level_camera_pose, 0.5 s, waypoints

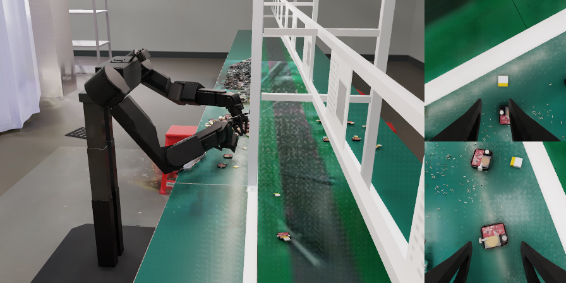R 72 738 1915, 19 81 56, 94 2 -34, 59. L 151 708 2070, 31 93 -21, -56 0 -83, 33. Camera 785, 0 34 94, 100 0 0
R518684729519581556594502466059 L538677767531593479444500417033

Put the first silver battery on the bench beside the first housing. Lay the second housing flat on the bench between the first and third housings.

R518679726519581556594501466060 L537677768531593479444500417034
